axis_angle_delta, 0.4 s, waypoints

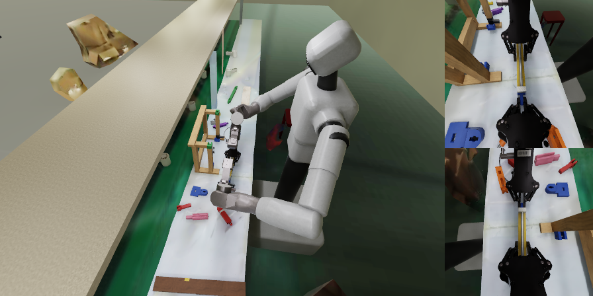R 360 60 37, 2 50 -87, 100 -5 -1, 22. L 366 186 15, -3 -71 -71, -100 5 0, 8. Camera 303 798 906, 10 -70 -71, -99 -15 0

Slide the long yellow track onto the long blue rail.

right position: 0.0 0.0 0.0; rotation: -0.43 0.56 -0.70 0.1; gripper: 3.5
left position: 0.0 0.0 0.0; gripper: 2.0
